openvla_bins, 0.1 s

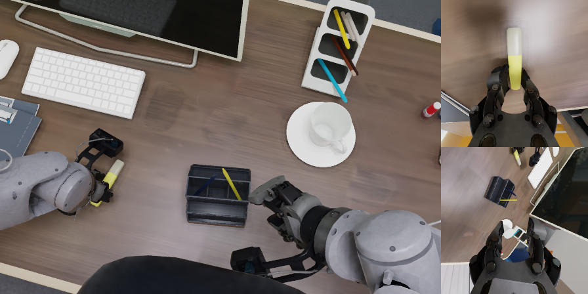R 71 86 673, -48 -15 86, -38 -85 -36, 49. L -273 98 1027, 7 15 99, 87 47 -14, 23. Camera 1034, 0 -27 -96

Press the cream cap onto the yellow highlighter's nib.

128 128 128 128 128 128 106 128 128 128 128 128 128 0
